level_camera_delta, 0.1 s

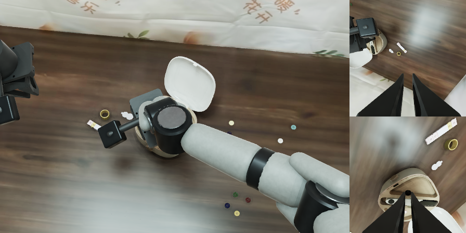R -45 1051 459, -7 99 16, -40 -17 90, 9. L -259 887 462, 29 96 -3, -95 28 -16, 14. Camera 1118, 0 91 42, 100 0 0

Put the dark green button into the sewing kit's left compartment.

R498502502500501501495 L500500500500500500501
